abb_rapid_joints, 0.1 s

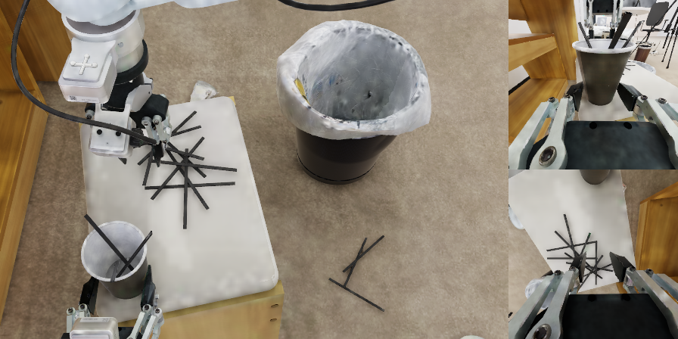R joints 57 82 -99 69 42 0 -71, 538 -7 478, -4 5 -100, 72 69 0, 43. L joints 82 -58 -30 -126 -24 18 24, 433 95 454, 75 -62 -23, -64 -77 0, 59. Camera 130 149 1138, 39 -33 -86, -64 -77 0
T_ROB_R: MoveAbsJ [57.5,82.2,-98.7,68.8,42.1,0.4,-71.4], vmax, fine, tool0;
T_ROB_R: g_MoveTo 43.1;
T_ROB_L: MoveAbsJ [81.5,-57.7,-30.1,-126.4,-24.4,18.4,23.6], vmax, fine, tool0;
T_ROB_L: g_MoveTo 59.0;

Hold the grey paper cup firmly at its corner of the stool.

T_ROB_R: MoveAbsJ [57.4,82.2,-98.7,68.8,42.1,0.4,-71.4], vmax, fine, tool0;
T_ROB_R: g_MoveTo 32.7;
T_ROB_L: MoveAbsJ [81.3,-57.7,-30.1,-126.4,-24.5,18.6,23.6], vmax, fine, tool0;
T_ROB_L: g_MoveTo 49.0;
